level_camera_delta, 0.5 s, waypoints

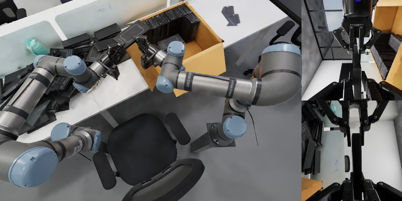R -95 702 656, -72 -1 69, 3 -100 2, 16. L -159 700 609, 61 0 80, 0 100 0, 23. Camera 1109, -1 92 38, 100 2 0

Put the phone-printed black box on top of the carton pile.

R500500500500500500499 L484483478500492500540
